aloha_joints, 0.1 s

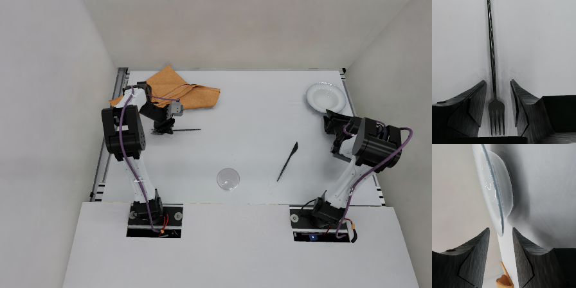R joints -24 112 35 57 -15 86, 439 -412 43, 93 -14 -34, -34 6 -94, 31. L joints 9 116 84 -63 39 95, 367 276 38, 2 -63 -78, -100 -8 4, 36. Camera -173 49 929, 46 3 -89, 2 -100 -2
[0.150, 2.022, 1.470, -1.102, 0.687, 1.655, 0.38, -0.410, 1.947, 0.606, 0.996, -0.255, 1.496, 0.33]

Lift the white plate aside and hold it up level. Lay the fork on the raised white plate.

[0.132, 2.008, 1.434, -1.014, 0.701, 1.600, 0.38, -0.392, 1.983, 0.642, 1.005, -0.227, 1.501, 0.32]
